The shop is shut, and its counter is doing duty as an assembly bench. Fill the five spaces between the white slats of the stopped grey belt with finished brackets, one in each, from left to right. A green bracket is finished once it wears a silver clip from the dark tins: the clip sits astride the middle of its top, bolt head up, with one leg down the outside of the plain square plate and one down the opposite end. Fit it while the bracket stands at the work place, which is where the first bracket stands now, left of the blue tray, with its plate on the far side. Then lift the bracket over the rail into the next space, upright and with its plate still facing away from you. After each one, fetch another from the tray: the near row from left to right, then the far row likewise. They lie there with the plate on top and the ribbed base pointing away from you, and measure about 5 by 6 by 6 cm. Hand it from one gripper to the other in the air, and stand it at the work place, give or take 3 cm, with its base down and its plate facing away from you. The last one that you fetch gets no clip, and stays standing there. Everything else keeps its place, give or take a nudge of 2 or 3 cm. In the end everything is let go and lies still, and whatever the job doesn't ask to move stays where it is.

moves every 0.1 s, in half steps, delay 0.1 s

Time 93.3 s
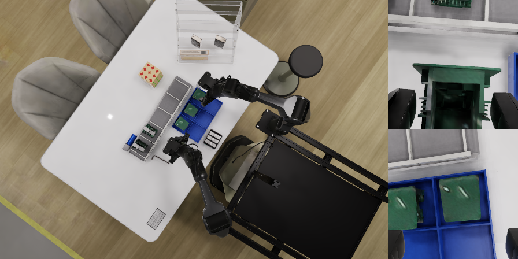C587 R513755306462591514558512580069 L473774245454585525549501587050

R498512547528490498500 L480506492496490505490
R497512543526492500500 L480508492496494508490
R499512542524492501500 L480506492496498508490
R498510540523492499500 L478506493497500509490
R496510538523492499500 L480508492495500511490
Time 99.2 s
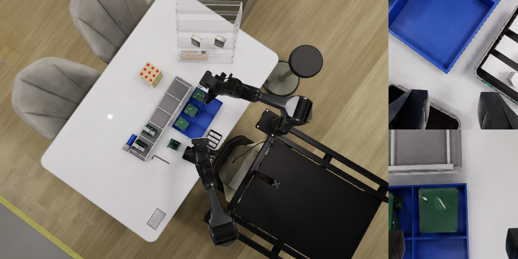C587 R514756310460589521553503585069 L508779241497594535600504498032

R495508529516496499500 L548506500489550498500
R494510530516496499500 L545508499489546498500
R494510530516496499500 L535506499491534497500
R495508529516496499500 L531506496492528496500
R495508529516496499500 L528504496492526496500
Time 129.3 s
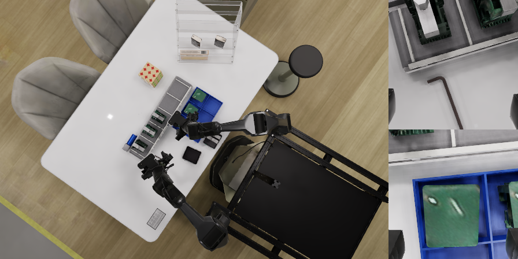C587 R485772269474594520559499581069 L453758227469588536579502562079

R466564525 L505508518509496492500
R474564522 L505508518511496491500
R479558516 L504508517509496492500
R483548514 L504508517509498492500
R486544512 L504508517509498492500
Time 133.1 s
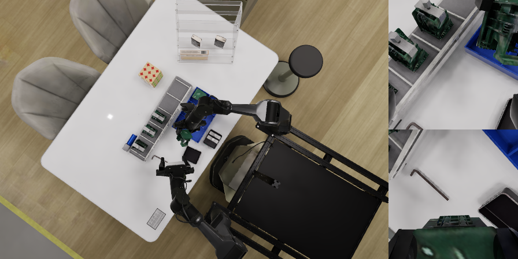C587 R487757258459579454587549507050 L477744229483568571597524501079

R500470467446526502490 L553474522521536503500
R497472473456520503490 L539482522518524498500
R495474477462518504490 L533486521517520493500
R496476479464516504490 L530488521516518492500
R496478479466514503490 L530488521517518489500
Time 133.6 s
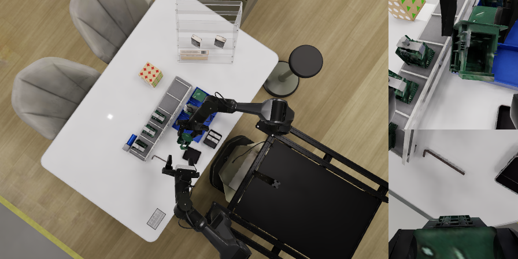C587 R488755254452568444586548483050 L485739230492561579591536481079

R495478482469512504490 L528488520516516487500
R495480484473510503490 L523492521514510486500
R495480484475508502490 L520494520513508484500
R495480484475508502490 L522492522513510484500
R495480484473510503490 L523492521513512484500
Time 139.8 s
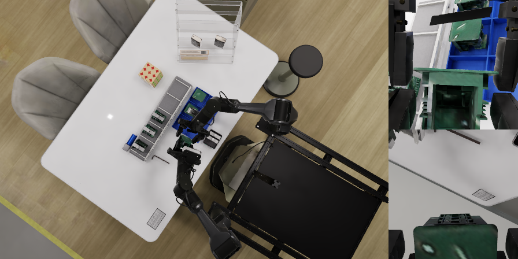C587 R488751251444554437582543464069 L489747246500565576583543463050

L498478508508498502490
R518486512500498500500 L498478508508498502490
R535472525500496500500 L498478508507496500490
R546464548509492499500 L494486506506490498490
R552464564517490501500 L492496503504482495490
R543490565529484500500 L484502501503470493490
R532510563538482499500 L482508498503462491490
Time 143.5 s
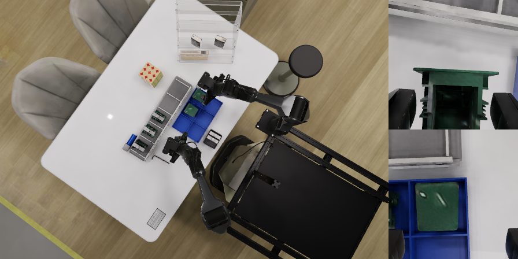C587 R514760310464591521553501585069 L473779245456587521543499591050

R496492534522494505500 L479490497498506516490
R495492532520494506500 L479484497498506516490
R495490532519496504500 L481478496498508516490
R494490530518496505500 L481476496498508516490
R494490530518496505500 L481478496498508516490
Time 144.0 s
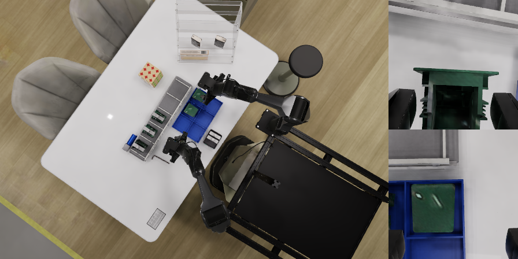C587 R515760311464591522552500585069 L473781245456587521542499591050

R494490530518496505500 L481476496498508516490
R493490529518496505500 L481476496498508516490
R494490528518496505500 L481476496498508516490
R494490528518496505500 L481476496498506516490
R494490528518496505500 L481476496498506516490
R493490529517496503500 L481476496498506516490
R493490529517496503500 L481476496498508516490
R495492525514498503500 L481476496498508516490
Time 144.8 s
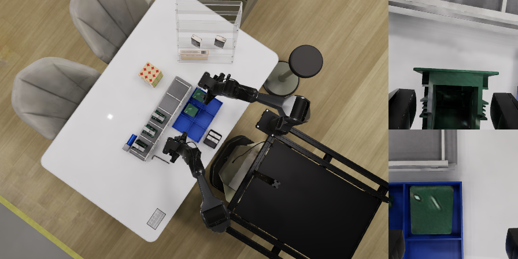C587 R514760311463590523552499586069 L473781245456587521541499591050

R495492525514498503500 L481476496498508516490
R494492523514498503500 L481476496498508516490
R494492523514498503500 L481476496498508516490
R494492523512498504500 L481476496498508516490
R494492520512498504500 L482476498499506513490
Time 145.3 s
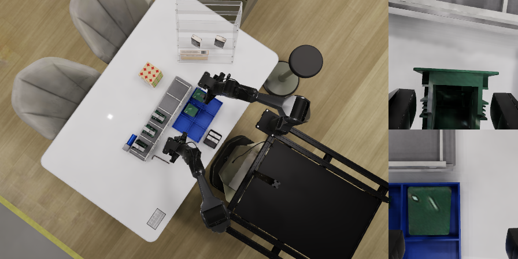C587 R515760312463590524551498586069 L472781244455587521543500590050

R494492520512498504500 L487478499499504510490
R494494520512498504500 L493484500500502507490
R494494520512498504500 L493486500
R494494520512498504500 L493488500
R496494519511498502500 L494488499
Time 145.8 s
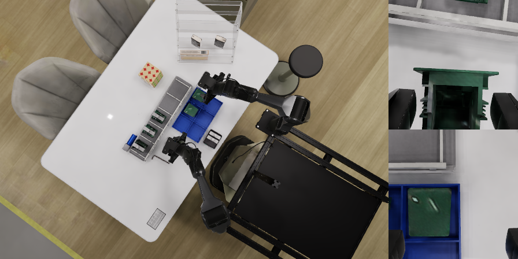C587 R514760312463590524551498586069 L471780244452585521544502590050

R496492519511498502500 L494488499
R497492521511498502500 L494488499
R497492521511498502500 L494488499
R497494521511498502500 L496488501
R496492519511498502500 L496490501
R496492519511498502500 L497494499
R496492519511498502500 L497496499
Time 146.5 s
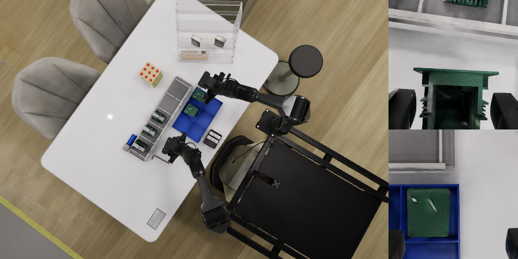C587 R514760312463590524551498586069 L471779244451585522544503590050

R495494518511498502500 L497494499
R495494518511498502500 L497496499
R497494517511498502500 L497496499
R495494515509500503500 L498496501
R495494515509500503500 L498496501
R496494512508500502500 L497496499
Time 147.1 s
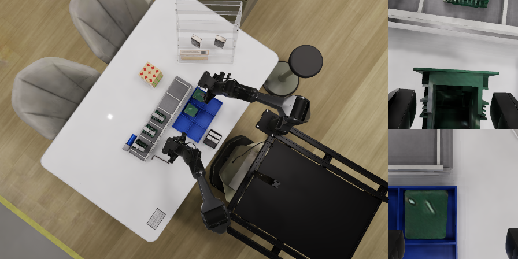C587 R514760313463589526551497586069 L470779244451584522544503590050

R496496512508500502500 L497494499
R496496512507498503500 L497496499
R496496512507498503500 L500496500
R496496512508498502500 L498496501
R495496511507500503500 L497496499
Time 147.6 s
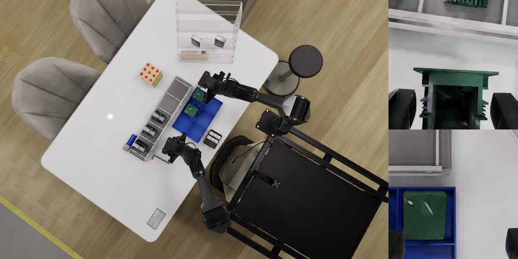C587 R514760313463589526551496586069 L470779244451584522544503590050

R497496509507500503500 L497496499
R497496509507500503500 L502510499501500497490
R495496511507500503500 L505526497498498494490
R495496511507500503500 L508540497499496491490
R495496511507500503500 L509550496498496489490
R495496511507500503500 L507550496497496492490
R495496511507500503500 L504544495497498495490
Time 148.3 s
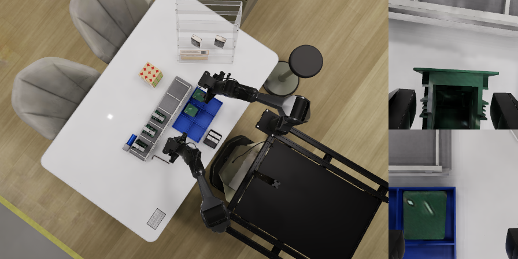C587 R514760313463589526551496586069 L472783244453586521544501590050

R497496509506498501500 L501536497
R499498506 L499530498
L498522497
L498516497
L499512496497498499514
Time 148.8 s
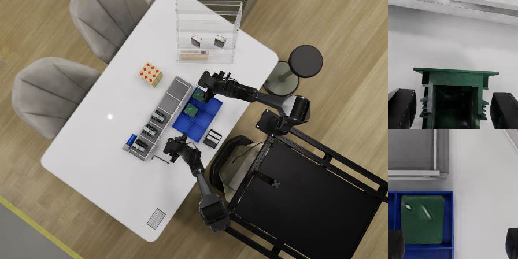C587 R514759314462588528551495586069 L472787244454586521543501590050

L499512496497498499514
L499512496497498499511
L499512496
L499512496
L499512496
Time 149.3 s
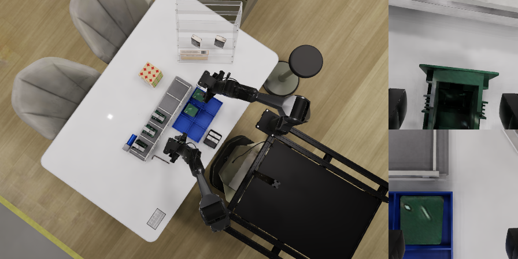C587 R514759314462588528551495586069 L472787244454586521542501591063

L499512496
L514490488
L528468481
L540446474496500498500
L551434471495502496500
L556450483494516494500
L559470492492530496500
L559496502491540497500
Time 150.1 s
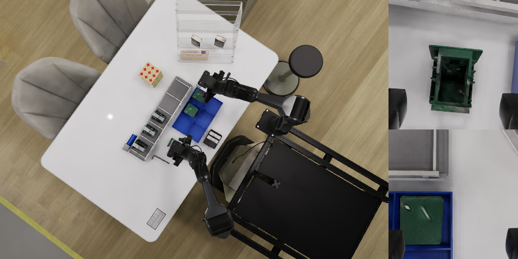C587 R514759314462588528550494586069 L479775241455586524546500589063

L557510506491544497500
L553516511492546496500
L553516515495548496500
L553514515495548496500
L554514517495548496500
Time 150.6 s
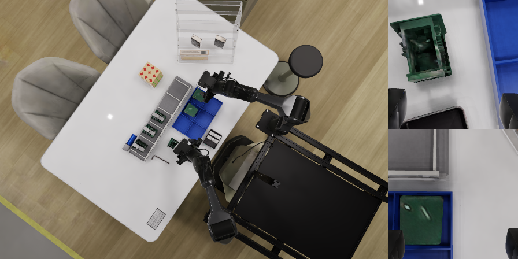C587 R514759314462588528550494586069 L488775242465588531570503571063

L554512517495548496500
L555512519495548496500
L555512519497548495468
L557512517497548495468
L558512515496548493482
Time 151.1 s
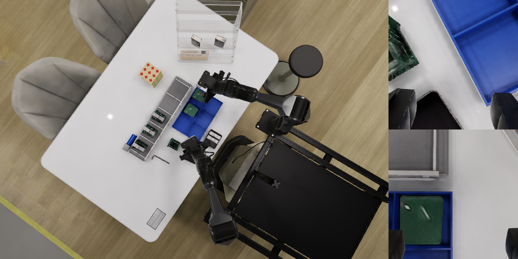C587 R514759314462588528550494586069 L497776244477590536590505544042

L559514514494546492500
L559516514494546492500
L560516515494546492500
L560514518494546492500
L560514518494546492500
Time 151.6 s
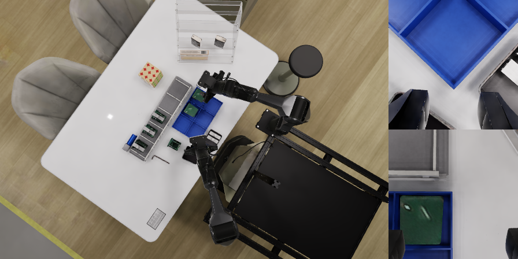C587 R514759314462588528550494586069 L507777245492592538599504511032

L561514520493546490500
L563514519495544489500
L563512519495544489500
L561510517495542489500
L550510515495530489500
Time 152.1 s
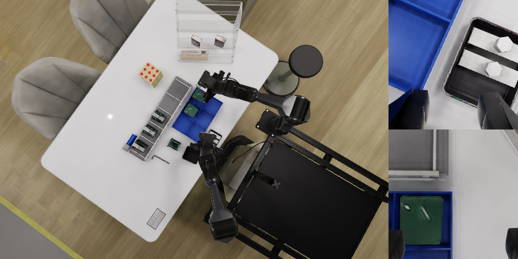C587 R514759314462588528550494586069 L516777247505594534598503478032

L545510514497524488500
L541510511497520488500
L541508511497520488500
L541508511497518488500
L535508510497512488500
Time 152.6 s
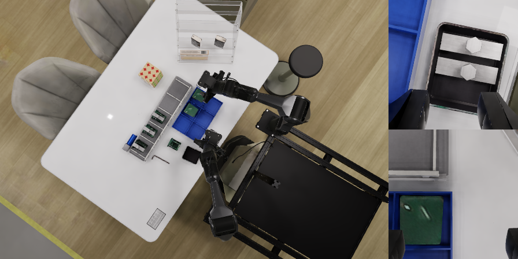C587 R514759314462588528550494586069 L520778248512595530592501460032

L537508509497512488500
L537506509497512488500
L540506510497514488500
L534506508498508487500
L529506507498504487500
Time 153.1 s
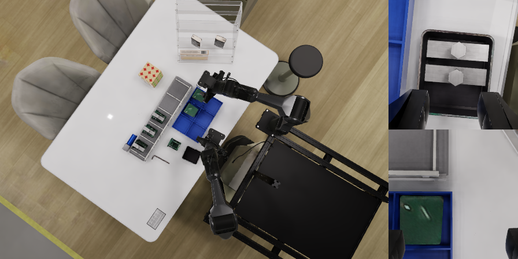C587 R514759314462588528550494586069 L523778248515595528587501451032

L526506507498500487500
L523508506498498487500
L523508506498498487500
L523508506498498487500
L523508506497498488500
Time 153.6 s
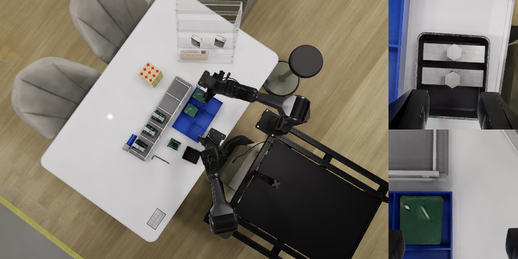C587 R514759314462588528550494586069 L524778248515595528586501449032

L523508506497498488500
L523508506497498488500
L523506506498498487500
L523506506498498487500
L523506506500498488500
L522506507498498487500
L522506507498496487500
L522530512498496489500
L521552517498494489500
L522564522500496488500
L522568519498496489500
L525560517498496489500
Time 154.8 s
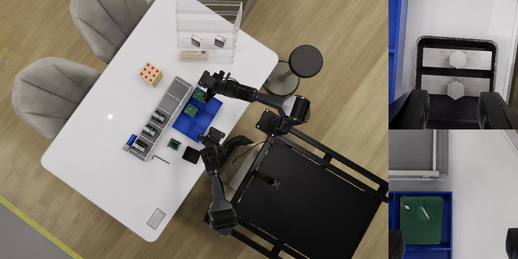C587 R514759314462588528550494586069 L524784250515595527587500450032

L527550516498496489500
L525534510500496488500
L523520506500494488500
L521512503500494488473
L521510503498496489473
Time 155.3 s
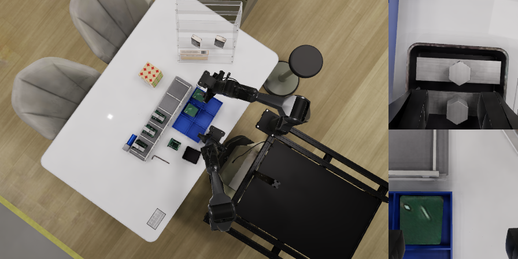C587 R514759314462588528550494586069 L525790252516595527586500450026

L520512501498496489487
L520512501498496489493
L520512501498496489493
L520512501498496489493
L520482501499496491490
L517454501499498491490
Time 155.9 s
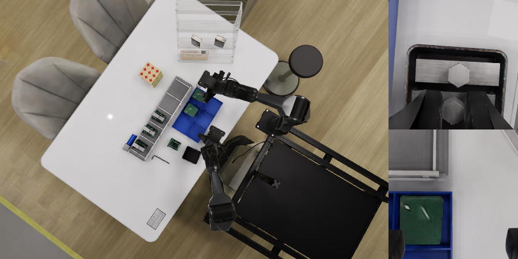C587 R514759314462588528550494586069 L525790252516595528587500450014

L513418498498500494490
L508386502
L471386495506498501490
L437402484506496506490
L414442478506494508490
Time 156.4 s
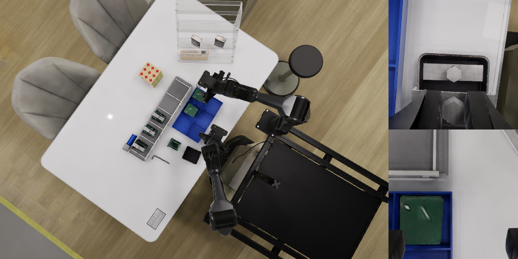C587 R514759314462588528550494586069 L525775252518594527587498450014

L405470476506494508490
L413486481507494510490
L418492477507496507490
L418494477507496507490
L420494481507496507490
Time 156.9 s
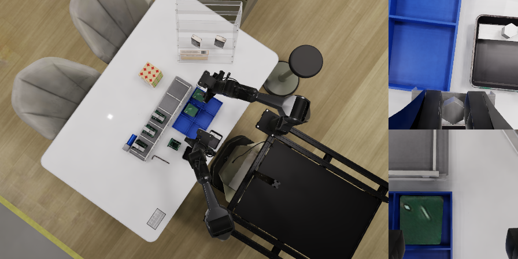C587 R514759314462588528550494586069 L507771247511595531588505454014

L421494482507494507490
L419494482509494506490
L424496483509494506490
L426496486509494506490
L436496490508494504490
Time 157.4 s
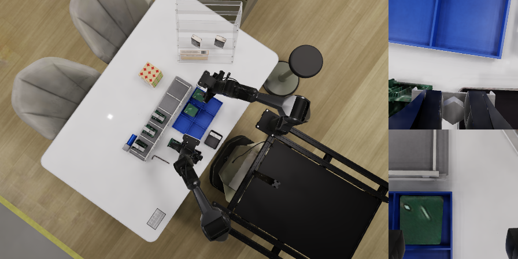C587 R514759314462588528550494586069 L490771243504594534589512456014

L444498491507494503490
L452498496507496503490
L463496503507496503490
L470494505508496502490
L473492506507496500490
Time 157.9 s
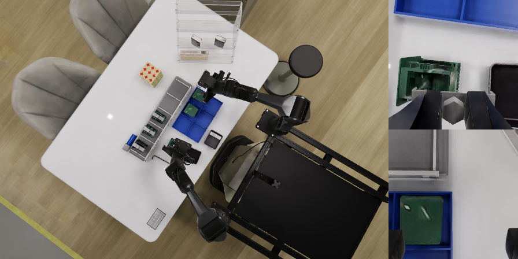C587 R514759314462588528550494586069 L481771239500594535589516457014

L473492506507496500490
L476492507507496500490
L477492505507496500490
L478490507507496500490
L478490507507496500490
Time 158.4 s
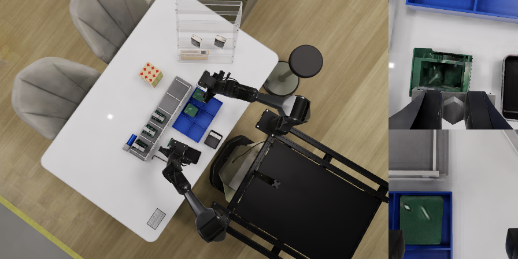C587 R514759314462588528550494586069 L477772238499593536589517458014

L484490508507496500490
L489492509506498498490
L493492512506498498490
L493492512506498498490
L495490511506496498490
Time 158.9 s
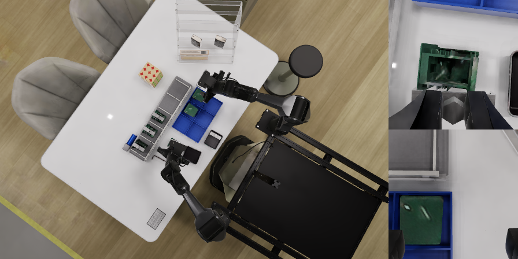C587 R514759314462588528550494586069 L475772238498593536589518458014

L495490511506496498490
L495490511506496498490
L495490511506496498490
L495490511506496498490
L495492511506496498490
L497496507
L498498504
hold
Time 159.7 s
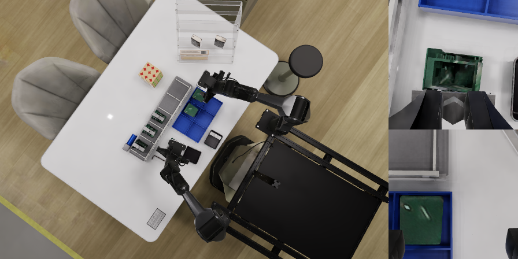C587 R514759314462588528550494586069 L474770239498592539589519459014

hold
L507506514497506502490
L517514525492512506490
L515520526492512506490
L513524520492512506490
L507524507495508503490
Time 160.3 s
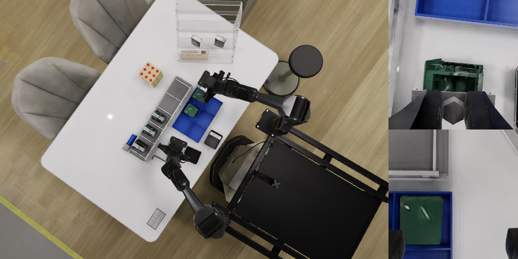C587 R514759314462588528550494586069 L476773243498593537587519455014

L504522502497504502490
L497512502
L494508502
L493506500
L490500499
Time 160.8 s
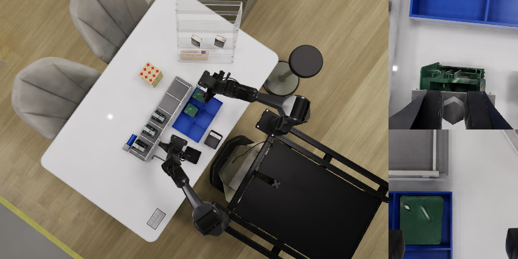C587 R514759314462588528550494586069 L475776244499593535587519454014

L493502497497502495490
L497504495494502487490
L501506494491500479490
L504508495490502478490
L505506497491502479490
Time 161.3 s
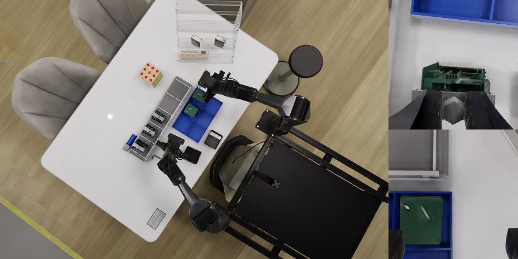C587 R514759314462588528550494586069 L473777245504594533588512454014

L507504496492502481490
L508500494494502487523
L507498493494502492523
L510498493497502495516
L510496493497502495500
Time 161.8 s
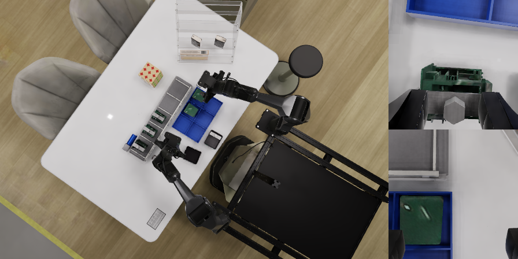C587 R514759314462588528550494586069 L473778245511595530589504454034

L511496491
L512496492
L512496492
L509470492502500499500
L508446490505498504500
L498432468511490505500
L489424447515484505500
R491502479 L484438424514480503540
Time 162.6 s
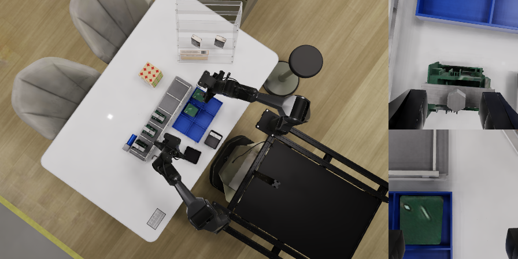C587 R514759314462588528550494586069 L472772243508594534590508457035

R482504459 L482454418513480498540
R481506453 L488470431511484498530
R475508437497498499500 L489472433511486498510
R472512428 L489472433512486497500
R473514429 L491474436511486495500
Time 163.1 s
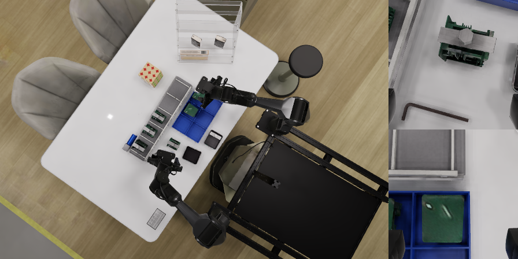C587 R510759307460587528550495587069 L466763229502590543595512472079

R469512424 L493476438511486495500
R467506424 L495478438510488493500
R465502425502502499500 L499480441509488492500
R465500422501500502500 L503482450509490492500
R465500422 L506486458506494491500
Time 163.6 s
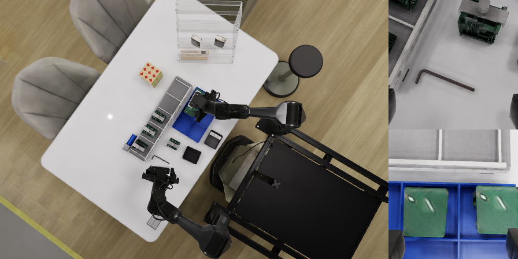C587 R504761291460588527549496587069 L461757216496587549598514484079

R466500427 L508490466506496491500
R466498427503500501500 L513498480503498491500
R468498426504500502500 L516504492503500491500
R469496427 L517508501502502492500
R468494426502502503500 L518508502502504492500
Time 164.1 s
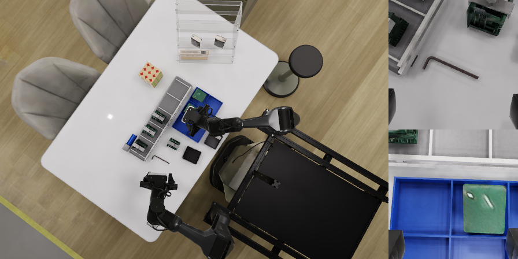C587 R496762274458587526547497588069 L460754210494585551598514489079

R468492426 L518508502502504492500
R470492429502502503500 L518508502502504492500
R470490429 L518508502502502492500
R470488429505500504500 L518508502502502492500
R471486431 L518508502502502492500
